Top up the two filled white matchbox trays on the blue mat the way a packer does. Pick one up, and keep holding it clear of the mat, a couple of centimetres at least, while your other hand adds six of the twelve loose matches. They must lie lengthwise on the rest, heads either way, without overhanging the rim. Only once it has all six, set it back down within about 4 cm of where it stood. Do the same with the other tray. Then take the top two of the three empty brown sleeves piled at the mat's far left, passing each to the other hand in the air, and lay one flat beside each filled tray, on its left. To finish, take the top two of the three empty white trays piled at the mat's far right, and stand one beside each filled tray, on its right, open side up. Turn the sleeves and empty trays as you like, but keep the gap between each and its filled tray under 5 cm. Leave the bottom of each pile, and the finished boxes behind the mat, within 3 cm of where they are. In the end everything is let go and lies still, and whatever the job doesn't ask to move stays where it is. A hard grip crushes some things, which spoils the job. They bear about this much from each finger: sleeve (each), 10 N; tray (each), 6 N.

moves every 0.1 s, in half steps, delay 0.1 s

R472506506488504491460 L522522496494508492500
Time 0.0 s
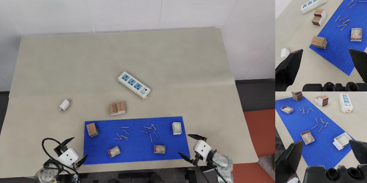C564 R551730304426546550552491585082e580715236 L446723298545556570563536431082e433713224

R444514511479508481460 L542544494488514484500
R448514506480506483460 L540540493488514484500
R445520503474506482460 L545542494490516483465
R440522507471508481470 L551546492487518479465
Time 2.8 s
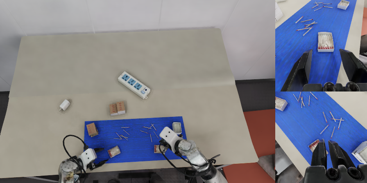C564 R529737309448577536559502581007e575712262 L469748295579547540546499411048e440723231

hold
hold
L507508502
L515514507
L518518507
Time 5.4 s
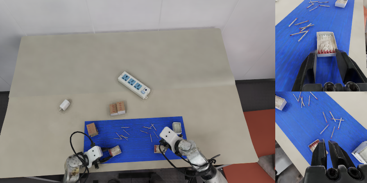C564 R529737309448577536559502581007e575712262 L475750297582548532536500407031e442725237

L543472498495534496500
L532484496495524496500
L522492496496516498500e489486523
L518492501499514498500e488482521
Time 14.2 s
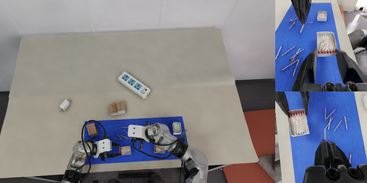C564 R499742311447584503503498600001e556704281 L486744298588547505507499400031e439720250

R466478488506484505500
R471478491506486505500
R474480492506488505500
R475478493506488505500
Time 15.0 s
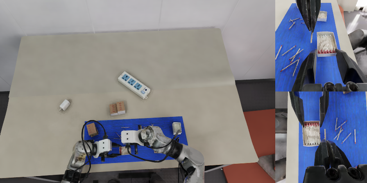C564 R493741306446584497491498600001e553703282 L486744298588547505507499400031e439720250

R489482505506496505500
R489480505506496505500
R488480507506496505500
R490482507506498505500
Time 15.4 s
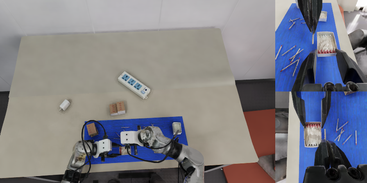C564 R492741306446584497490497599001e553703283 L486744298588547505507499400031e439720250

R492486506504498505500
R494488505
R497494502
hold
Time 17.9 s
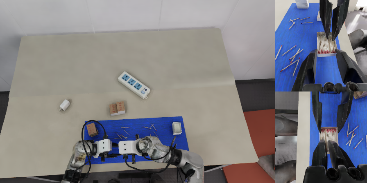C564 R490742297444583499490494599006e553708280 L486744298588547505507499400031e439720250

hold
hold
hold
R514488509498510501500
R531476519498520501500
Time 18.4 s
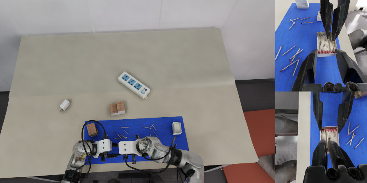C564 R491742297445583499491495599006e554708280 L486744298588547505507499400031e439720250

R551476532498534501500
R561482539498542501500
R567494540497546502507
R568498542498548501507
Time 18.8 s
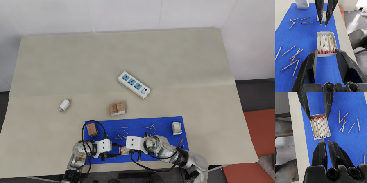C564 R499740302445583508510497599007e558709278 L486744298588547505507499400031e439720250

R568502542498548501500
R569506543498548501500
R571512542498548501500
R571514542500548500500
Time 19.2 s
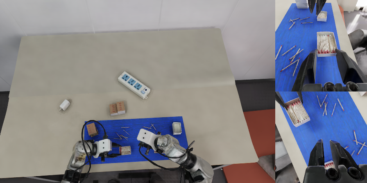C564 R511742308449583521537500593012e563712273 L486744298588547505507499400031e439720250

R547508530502532499500
R543510528502530499500
R542512526502530499500
R545516527500532500500e512504486
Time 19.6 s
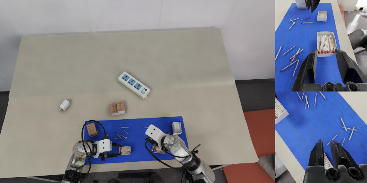C564 R519745311453583530555501583012e564714270 L486744298588547505507499400031e439720250

R531508522502520499500e512496493
R521510512498516501500
R514514509500514503500
R517514510501516502500
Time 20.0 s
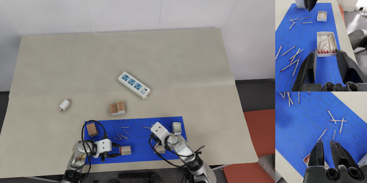C564 R524747314458584535566501575012e566715268 L486744298588547505507499400031e439720250

R515512511502514499500
R513510511502512499500
R515512511502512499500
R518512511502512499500
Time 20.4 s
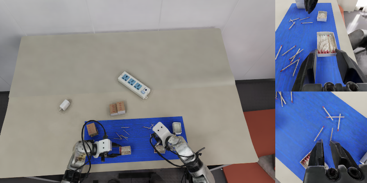C564 R525750315460583537571503570012e565717267 L486744298588547505507499400031e439720250

R513508511502510499500e508496497
R509502508502506499500e508492501
hold
hold
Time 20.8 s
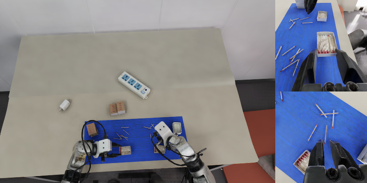C564 R528751316462584540575502566012e566717266 L486744298588547505507499400031e439720250

hold
R502498503
hold
hold
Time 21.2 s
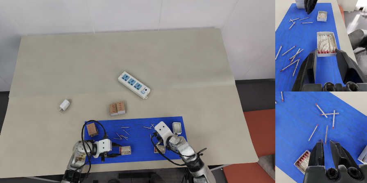C564 R528751316462584540575502566012e566717266 L486744298588547505507499400031e439720250

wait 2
R498508507
R495514514
R493516515
R494516512
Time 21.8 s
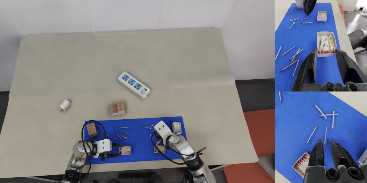C564 R527752318462584540575502566012e565717267 L486744298588547505507499400031e439720250

R498518507
R499512506
R498512501
R501516494
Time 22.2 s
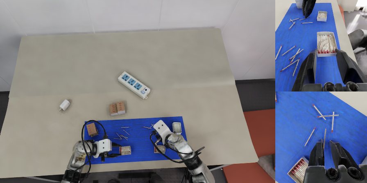C564 R527754319462584540575502566012e565717267 L486744298588547505507499400031e439720250

R501512494
R501510494499498498495
R502512493499500498495
R504512492497500500495
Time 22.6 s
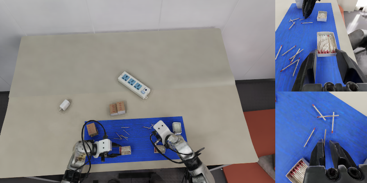C564 R527755319462583542575501566008e565718266 L486744298588547505507499400031e439720250

R503512490496500498495
R502512489496500498495
R502512489
R500512490
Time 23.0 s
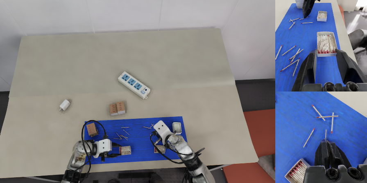C564 R527755320462582542575501566001e565718266 L486744298588547505507499400031e439720250

R501512492
R501510492494500499509
R501510492
R501510492
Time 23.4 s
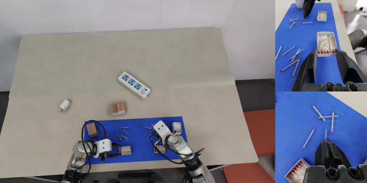C564 R527755320462582543575500567001e565718266 L486744298588547505507499400031e439720250

R501510492
R501510492
R501510492
R501510492
R501510492
R495488494496496498500
R489466495496492498500
R477454492497478500500
R465448493502466503500
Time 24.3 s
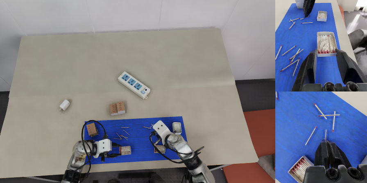C564 R526753319462584539573501569001e565716268 L486744298588547505507499400031e439720250

R460456490503460500500
R452462486504456502500
R449466485506454501500
R451470487506456501500
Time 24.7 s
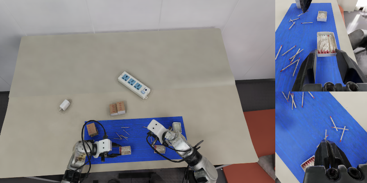C564 R519746317454584529555501584001e565710273 L486744298588547505507499400031e439720250

R448474486506456501500
R450476490506456501500
R450478490506456501500
R447478489508456501500
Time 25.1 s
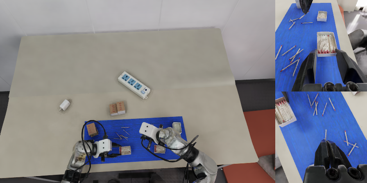C564 R510742313448584517530500595001e564705277 L486744298588547505507499400031e439720250

R446482487508456501500
R446482487507456502500
R450486490506460501500
R456486490506466501500
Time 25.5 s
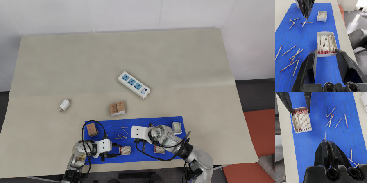C564 R501740310445583504504499600001e560702280 L486744298588547505507499400031e439720250

R465488493506472501500
R477488499506482501500
R481490501507486502500
R481490501507486502500
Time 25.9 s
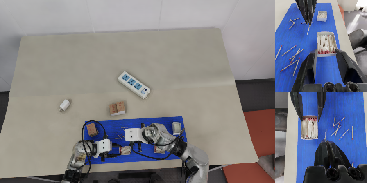C564 R496740308445584496489498599001e556700283 L486744298588547505507499400031e439720250

R478490501507486502500
R478488501507486502500
R480488500505486504500
R480488500505486504500
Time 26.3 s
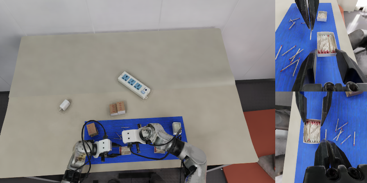C564 R493740306446584492481497598001e554700283 L486744298588547505507499400031e439720250

R484490502505490504500
R489490505505494504500
R493488508506498501500
R493488508
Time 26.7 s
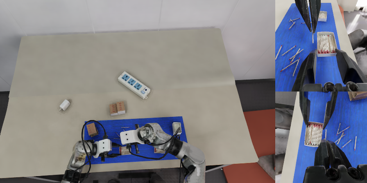C564 R492740305446583489477497597001e553700284 L486744298588547505507499400031e439720250

R495488506
R495488506
R494490505
R496492505
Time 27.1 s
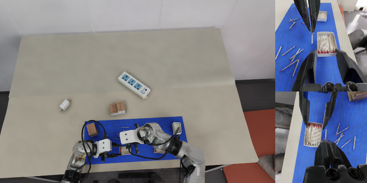C564 R492739306446584490476496597001e552700284 L486744298588547505507499400031e439720250

R497494502
R498496501
hold
hold
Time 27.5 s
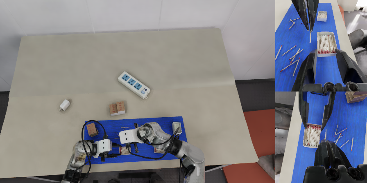C564 R491738306446583491476495597001e552699284 L486744298588547505507499400031e439720250

hold
R498506484500502500500
R497508472500506500500
R495510466498506501500
R499508471498506501500
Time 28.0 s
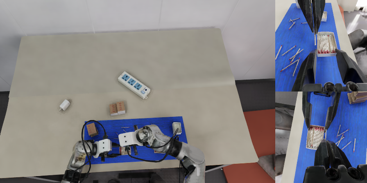C564 R490739304446584492477494597001e553700284 L486744298588547505507499400031e439720250

R498510477497506500500
R500510480
R500512483497506500500
R499512481
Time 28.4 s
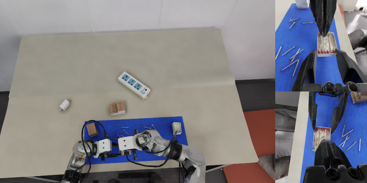C564 R490740300445584494480493598001e553702283 L486744298588547505507499400031e439720250

R498514484
R499516486497502500500
R499512488497502500514
R501510492497502500507
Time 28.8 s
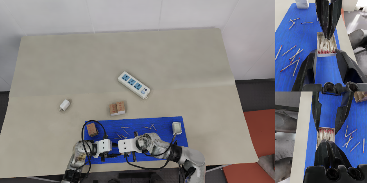C564 R490742299445583496482493598003e554704282 L486744298588547505507499400031e439720250

R500506493
R500506493
R500506493
R500506493
